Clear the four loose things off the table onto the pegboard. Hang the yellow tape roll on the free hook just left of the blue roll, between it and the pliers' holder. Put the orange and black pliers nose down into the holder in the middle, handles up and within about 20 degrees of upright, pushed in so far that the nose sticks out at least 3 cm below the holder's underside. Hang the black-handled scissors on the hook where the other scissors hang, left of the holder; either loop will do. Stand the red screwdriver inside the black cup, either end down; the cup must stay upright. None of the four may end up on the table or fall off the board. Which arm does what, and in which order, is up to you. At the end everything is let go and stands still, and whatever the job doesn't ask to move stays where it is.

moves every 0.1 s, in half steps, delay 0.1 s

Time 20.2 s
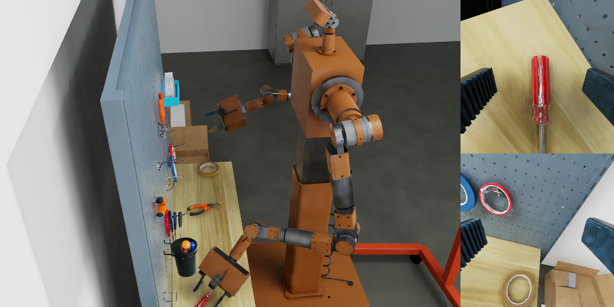C534 R476792739407535490480472594089e619774773 L481854541447580471421466552079e597790546

L489518495500500500487
L489514493500500500490
L492510495500500500487
L496504498500500500490
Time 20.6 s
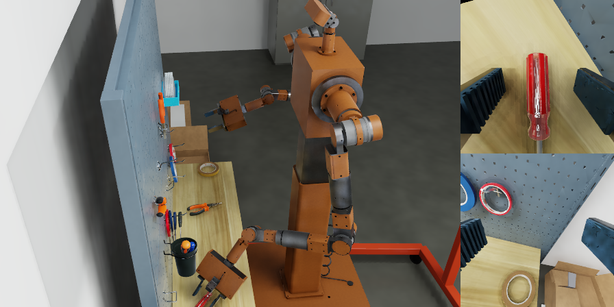C534 R476792739407535490480472594089e619774773 L479857541447580472422466552062e595790546

L498504498500500500487
L496504498500500500490
L496504498500500500487
L496504498500500500489
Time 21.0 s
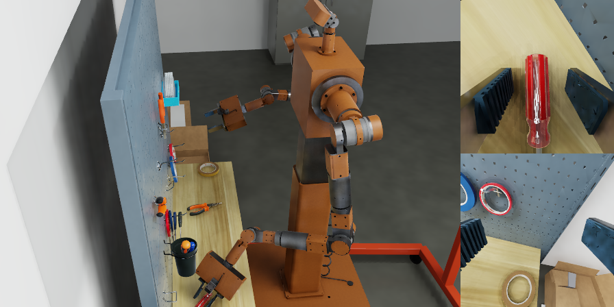C534 R476792739407535490480472594089e619774773 L478858541447580472422466552043e594790546

L498506498500500500495
L496504498
L496504498
L496504498
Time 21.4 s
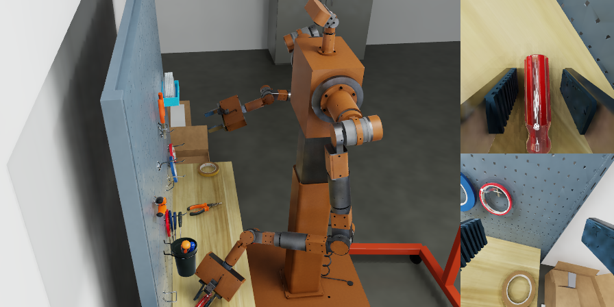C534 R476792739407535490480472594089e619774773 L477859540447580472422466552039e593790546

L498504498
L496504498
L496506498
L498506498
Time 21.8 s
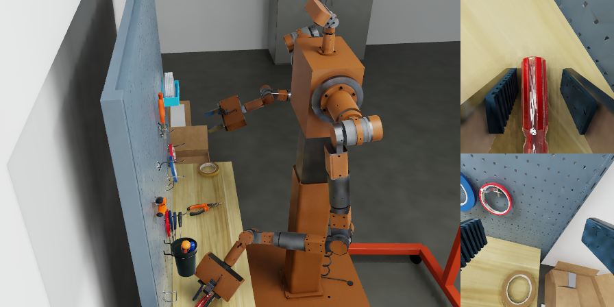C534 R476792739407535490480472594089e619774773 L476859540446580472422466552039e593790546

L500500500
L500500500
L507506491
L504494496
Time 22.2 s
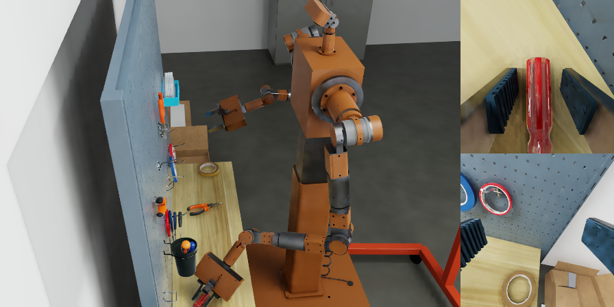C534 R476792739407535490480472594089e619774773 L476859541446579472422465552039e592790546

L513498491
L508494499
hold
hold
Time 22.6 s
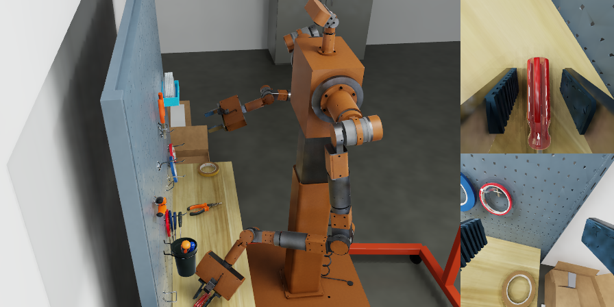C534 R476792739407535490480472594089e619774773 L477858541446579472422465552039e593790546

hold
L500502500500500500492
L498504498500500500492
L496504496500498500492
